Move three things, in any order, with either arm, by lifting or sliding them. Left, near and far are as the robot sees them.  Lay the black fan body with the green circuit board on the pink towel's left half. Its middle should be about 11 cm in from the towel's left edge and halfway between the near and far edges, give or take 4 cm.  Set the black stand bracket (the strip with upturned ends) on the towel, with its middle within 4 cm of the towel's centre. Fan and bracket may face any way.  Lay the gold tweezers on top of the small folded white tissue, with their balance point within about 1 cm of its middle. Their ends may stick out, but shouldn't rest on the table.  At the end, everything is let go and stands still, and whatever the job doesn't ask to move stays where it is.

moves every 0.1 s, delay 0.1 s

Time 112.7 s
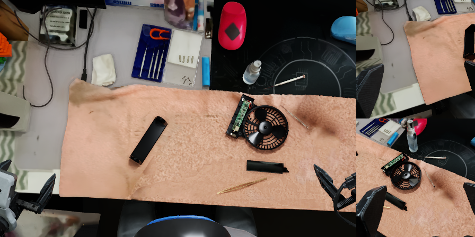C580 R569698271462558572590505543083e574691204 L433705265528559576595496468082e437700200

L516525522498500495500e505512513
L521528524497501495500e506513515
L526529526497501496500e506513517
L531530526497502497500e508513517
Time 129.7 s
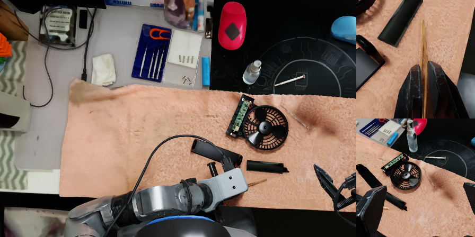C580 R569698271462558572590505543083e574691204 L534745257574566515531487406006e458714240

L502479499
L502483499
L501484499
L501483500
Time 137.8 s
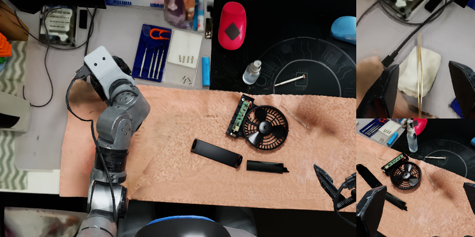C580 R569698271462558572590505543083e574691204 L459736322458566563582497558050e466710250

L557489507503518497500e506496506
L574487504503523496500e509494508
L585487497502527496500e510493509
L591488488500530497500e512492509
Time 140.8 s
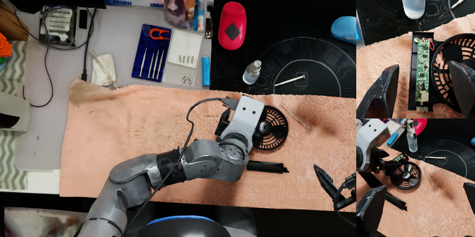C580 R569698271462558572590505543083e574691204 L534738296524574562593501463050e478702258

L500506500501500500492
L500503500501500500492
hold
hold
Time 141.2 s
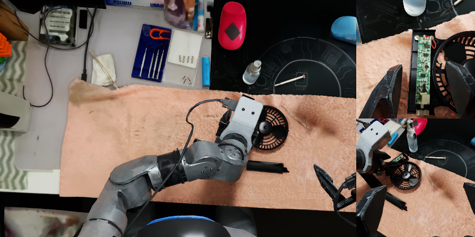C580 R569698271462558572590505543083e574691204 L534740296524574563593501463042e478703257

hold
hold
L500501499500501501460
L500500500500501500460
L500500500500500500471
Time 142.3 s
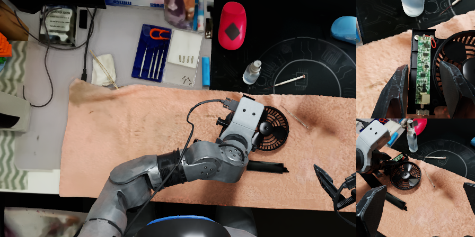C580 R569698271462558572590505543083e574691204 L534738295524574563593502462030e478702258

L500481501
L500482501
L501482501
L501482501
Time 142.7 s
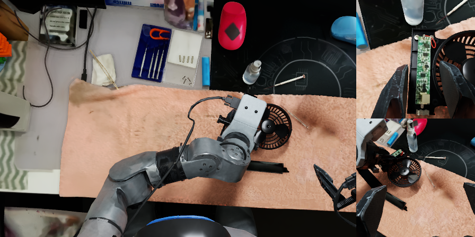C580 R569698271462558572590505543083e574691204 L534732295524574563593502462030e478701259

L501481500
L501480499
L502480500
L502482500
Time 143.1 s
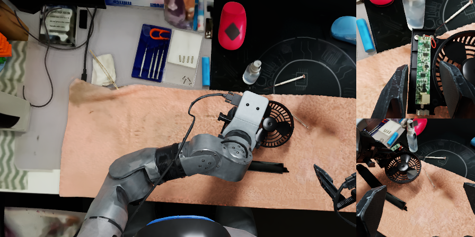C580 R569698271462558572590505543083e574691204 L534727296524574563593502463030e479699261

L502488500
L501493500
L501496500
L501497500
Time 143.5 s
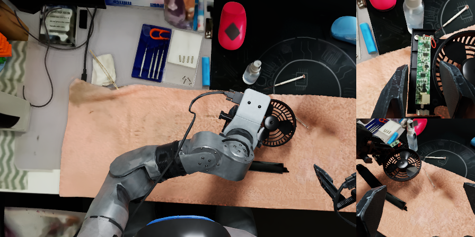C580 R569698271462558572590505543083e574691204 L534724296524574563593502463030e479698261

L501497501
L501497501
L501498500
hold
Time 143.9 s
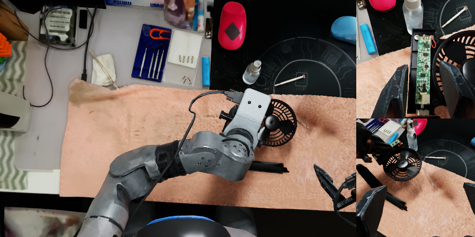C580 R569698271462558572590505543083e574691204 L534723296524574563593501463030e479698261

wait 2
L499500501e499501500
L495501502497499497490e495504498
L489504504494497493490e488510496
L479508506492495490490e480516492
L471508509492493487490e474520488
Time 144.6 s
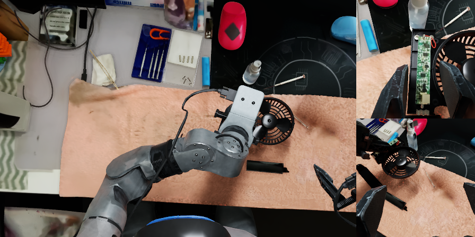C580 R569698271462558572590505543083e574691204 L532724296526576560594495466030e476700260

L462508512493491486490e470522483
L451508513495489486490e467522477
L440510512497487488490e464521472
L429510509500486491490e462519466
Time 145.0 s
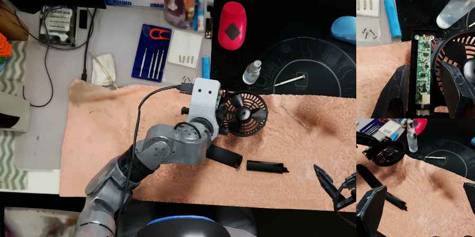C580 R569698271462558572590505543083e574691204 L516729299531577556595476480030e466707253

L422509504503485496490e462515462
L417507497505486501490e462510458
L416505489506488506490e464504457
L418502482505490510490e467499457
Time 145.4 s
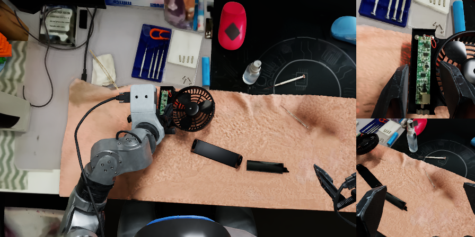C580 R569698271462558572590505543083e574691204 L488734299523575562596472498030e452713238

L424498478505493513490e470494459
L434495476504495515490e474490463
L444494475502497516490e478488468
L456493477501499514490e482488474
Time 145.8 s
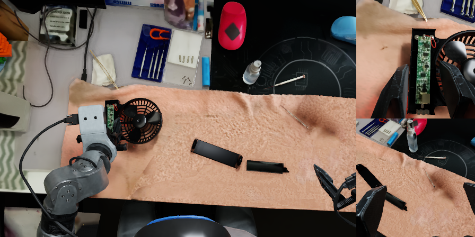C580 R569698271462558572590505543083e574691204 L464734292507574566599485507030e443711225

L467494481500500512490e487489480
L479497487500501508490e491492487
L490500493499501505490e495496493
L495502495498501503490
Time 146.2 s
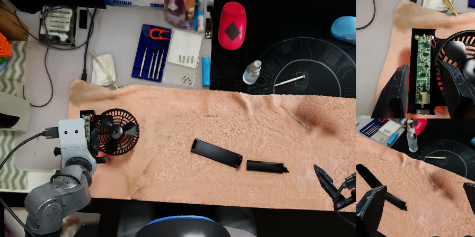C580 R569698271462558572590505543083e574691204 L451731285496573568600498508030e438708218

L497503496
L498504496
L499504496
L498504496
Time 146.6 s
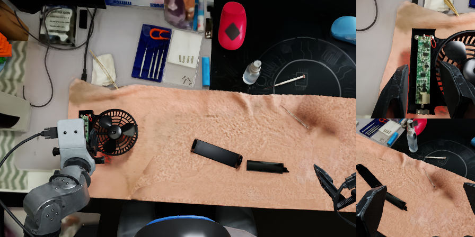C580 R569698271462558572590505543083e574691204 L451731285496573568600499507030e438708217

L499504496
L500504497
L500502498
hold
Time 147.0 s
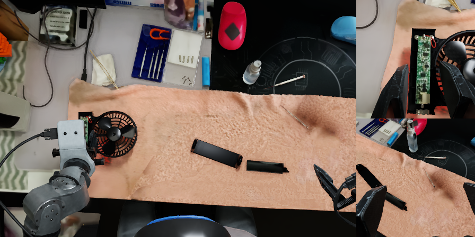C580 R569698271462558572590505543083e574691204 L451732284495574567600500507030e438707217

hold
hold
hold
L501506501
L501512502
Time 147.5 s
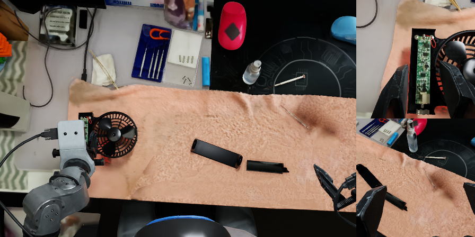C580 R569698271462558572590505543083e574691204 L451732284496574567600500507030e438707217

L500516503
L500516504
L500511503
L500509503
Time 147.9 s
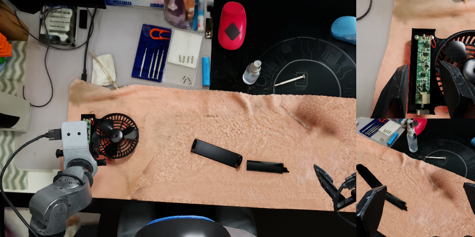C580 R569698271462558572590505543083e574691204 L451738284495575566600500507030e439708215

L501508502
L501505502501499500515
L501502501501499500515
L500501500501500500512
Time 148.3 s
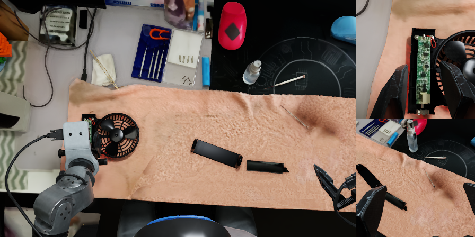C580 R569698271462558572590505543083e574691204 L451740285495575566600500507036e440708215

hold
hold
hold
hold
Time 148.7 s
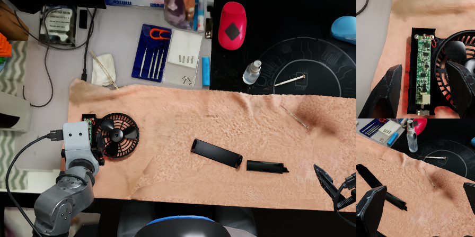C580 R569698271462558572590505543083e574691204 L451740285495574567600500508043e440708214

L501494500
L500488500
L501483501
L501482501
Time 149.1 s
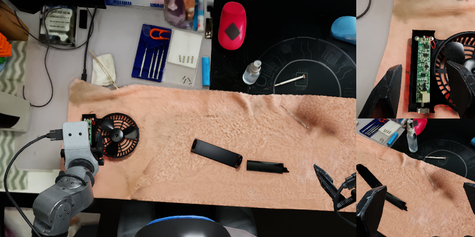C580 R569698271462558572590505543083e574691204 L451738285494574567600501507043e440708215

L501484500
L502484497500500499507
L502484495500500499507
L503483494e489491502
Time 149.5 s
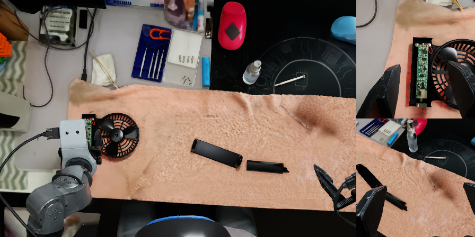C580 R569698271462558572590505543083e574691204 L451732285494574567600501508048e439708217

L503483495e487488502
L504485496
L505493497
L503497499
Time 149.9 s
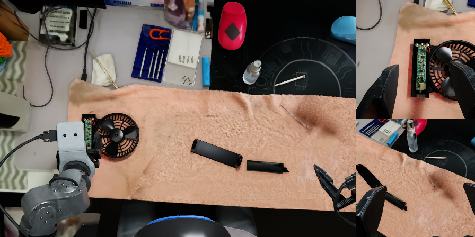C580 R569698271462558572590505543083e574691204 L451728283494574567600501508050e435705218

hold
hold
hold
hold
hold
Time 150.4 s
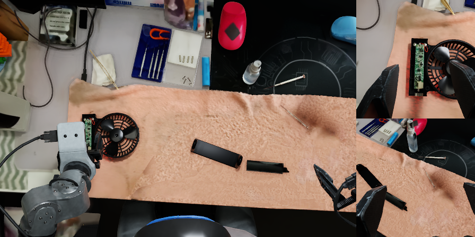C580 R569698271462558572590505543083e574691204 L452727283495574567600500507050e435705218

hold
hold
hold
hold
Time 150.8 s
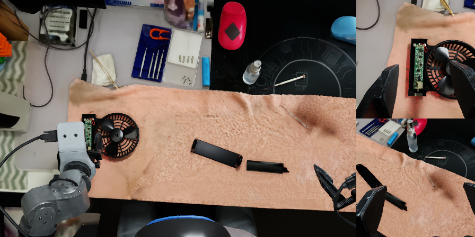C580 R569698271462558572590505543083e574691204 L452727283495574567600500507050e435705218

hold
hold
hold
hold
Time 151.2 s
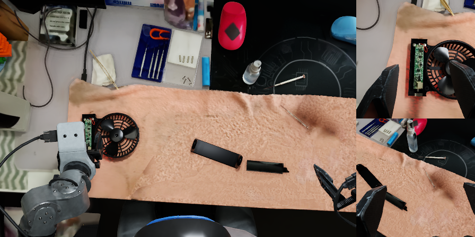C580 R569698271462558572590505543083e574691204 L452727283495574567600500507050e435705218

done
